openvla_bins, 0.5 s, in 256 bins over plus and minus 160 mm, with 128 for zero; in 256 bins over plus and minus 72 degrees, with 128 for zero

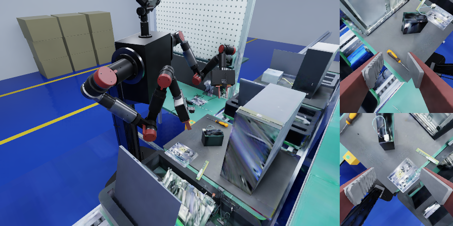R 93 49 932, 35 76 55, 3 57 -82, 70. L 327 -104 1136, 1 100 1, -100 1 -1, 36. Base. Camera 857, 0 -83 -56

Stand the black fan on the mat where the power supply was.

done
